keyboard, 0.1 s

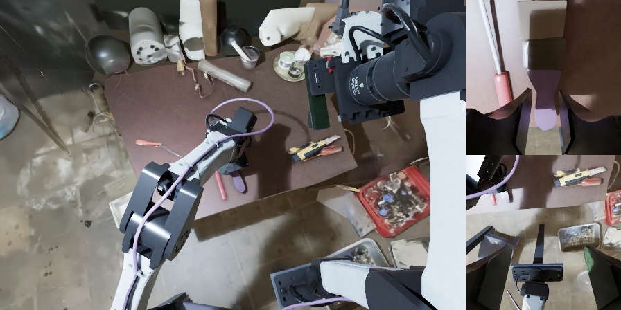R 181 394 238, -11 88 45, 98 1 22, 87. L 0 770 269, -3 97 22, 94 -5 33, 32. Camera 800, 0 93 38, 100 0 0

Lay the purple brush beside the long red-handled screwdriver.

L> x32
